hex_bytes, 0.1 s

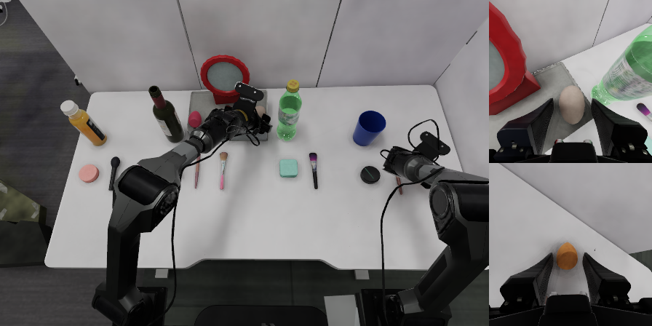R 481 816 351, 68 71 19, 48 -23 -85, 52. L 1 764 520, 36 73 58, 85 0 -52, 67. Camera 854, -4 90 43, 100 5 0

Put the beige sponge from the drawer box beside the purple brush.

7D681C73D89177E7587638128008098048097F6606
